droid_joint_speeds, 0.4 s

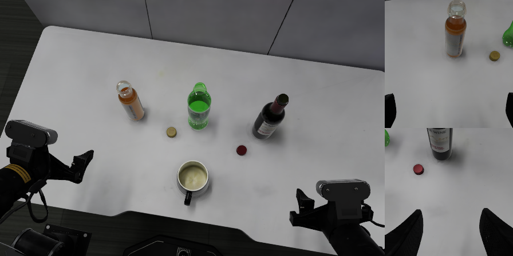R joints 19 46 -44 -6 56 6, 210 -257 255, 61 14 -78, 22 -98 0, 52. L joints -13 42 -44 1 54 -1, 215 268 268, 65 -12 -75, -17 -98 0, 99. Camera 99 -23 864, 33 6 -94, 17 -98 0

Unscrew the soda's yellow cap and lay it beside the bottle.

[0.00, -0.01, 0.02, -0.01, -0.02, 0.01, 0.47, 0.00, 0.00, 0.00, 0.00, 0.00, 0.00, 0.00]
